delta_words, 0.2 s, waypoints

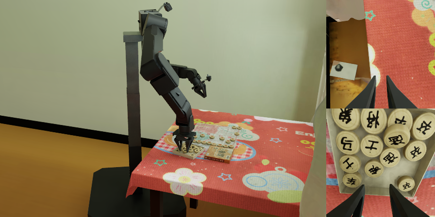R 104 765 1502, 0 100 0, 89 0 -46, 36. L 275 685 2125, 51 83 -25, -44 0 -90, 16. Base. Camera 797, 0 34 94, 100 0 0

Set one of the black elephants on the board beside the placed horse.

R left 2 down 4 near 1 tipaway 0 open 2 L tipaway 0 close 1 B500500500
